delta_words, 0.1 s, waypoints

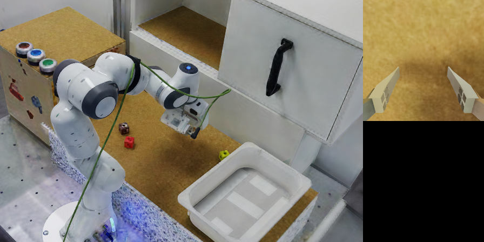R 100 1233 1352, 4 99 13, 80 5 -60, 80. Camera 1275, 5 66 75, 100 -7 0

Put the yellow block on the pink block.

R right 22 up 5 near 14 ccw 5 close 10
